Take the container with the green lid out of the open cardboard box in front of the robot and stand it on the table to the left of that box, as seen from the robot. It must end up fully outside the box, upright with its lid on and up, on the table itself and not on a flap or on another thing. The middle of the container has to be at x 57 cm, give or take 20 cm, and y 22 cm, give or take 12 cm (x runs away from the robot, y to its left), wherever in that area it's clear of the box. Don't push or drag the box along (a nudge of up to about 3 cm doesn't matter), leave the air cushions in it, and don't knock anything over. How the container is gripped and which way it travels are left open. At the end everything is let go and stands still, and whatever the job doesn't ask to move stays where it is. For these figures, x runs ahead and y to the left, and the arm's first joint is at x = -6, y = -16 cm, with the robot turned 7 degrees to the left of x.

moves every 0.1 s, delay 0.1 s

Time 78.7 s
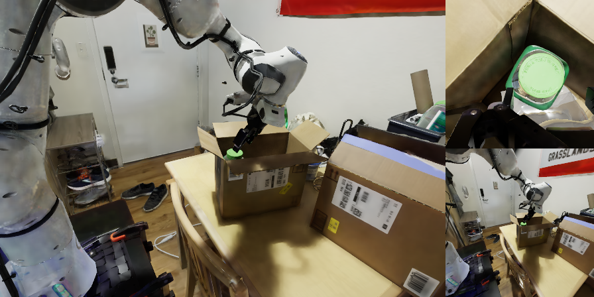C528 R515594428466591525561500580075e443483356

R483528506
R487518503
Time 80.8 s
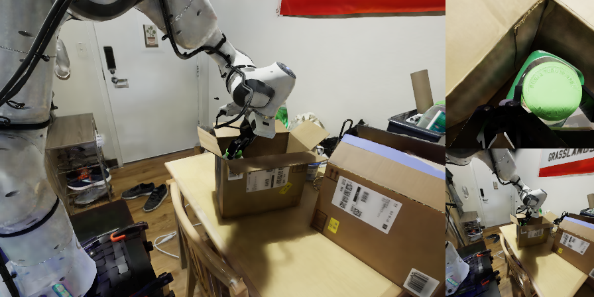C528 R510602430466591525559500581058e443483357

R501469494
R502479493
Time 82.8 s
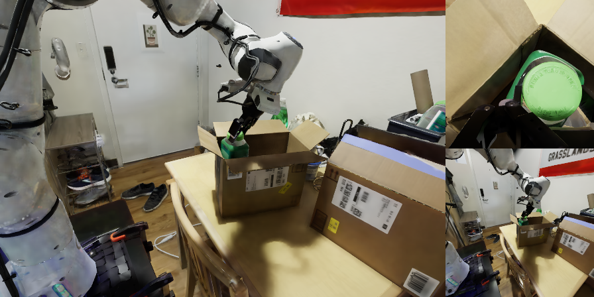C528 R510582429465591524559501581058e438479353

R498418497
R499419497
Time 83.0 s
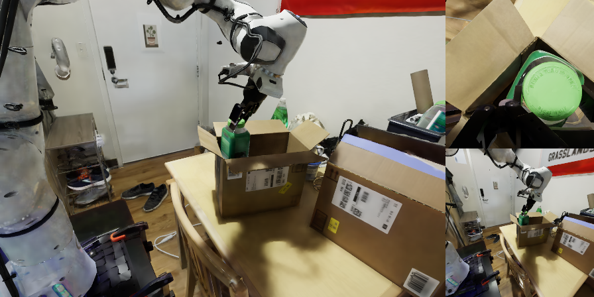C528 R510570429465591524559501581058e435478351

R500421498
R501423499
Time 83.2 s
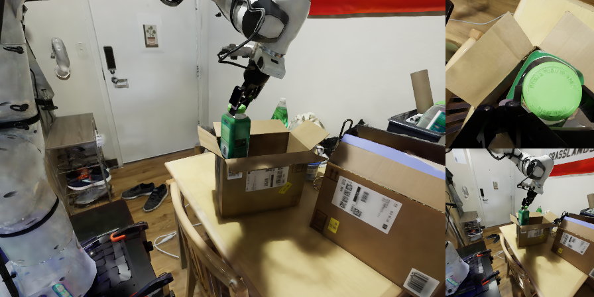C528 R510557428465591524559501581058e433476349

R500425505
R499427511
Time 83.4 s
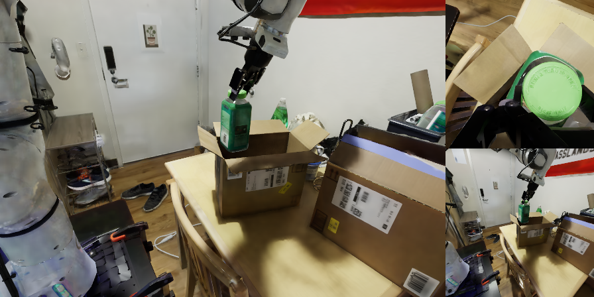C528 R509548428466591524559501580058e432476348

R492440530
R486453549
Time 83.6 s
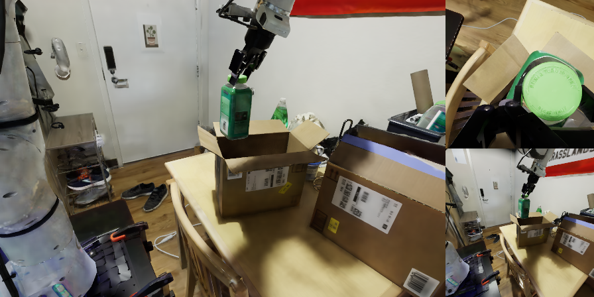C528 R509536428466591524560501580058e432476348

R480473568
R478488580
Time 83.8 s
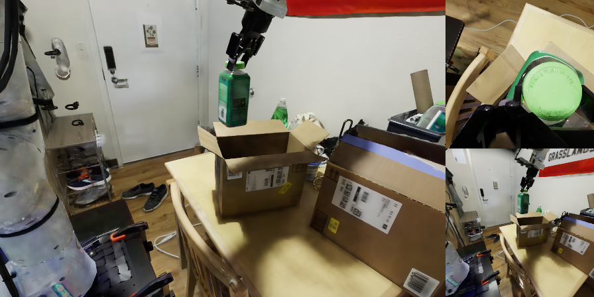C528 R506526434467591524560501580058e432476349

R478502584
R479509583
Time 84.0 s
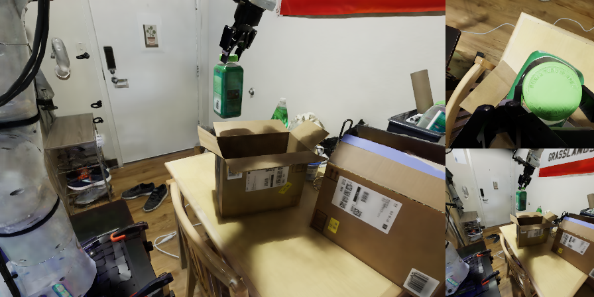C528 R501523444467591524560501580058e433477353

R482517581
R484522581
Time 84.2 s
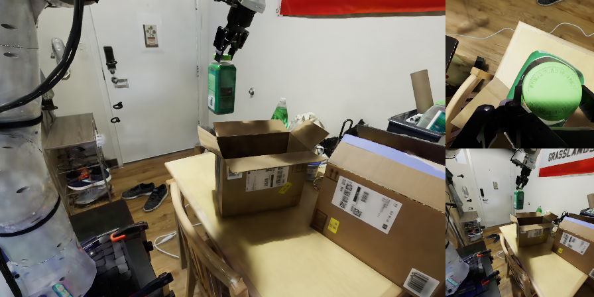C528 R497524452466591523559502581058e435479357

R485531578503501499490
R485538575503501499490
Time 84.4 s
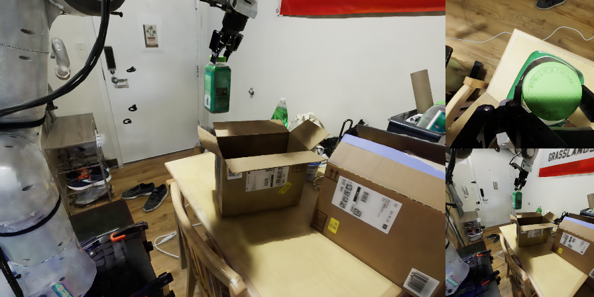C528 R492528465465591522559503581058e437483363

R487548568503500499490
R488555562503500499490
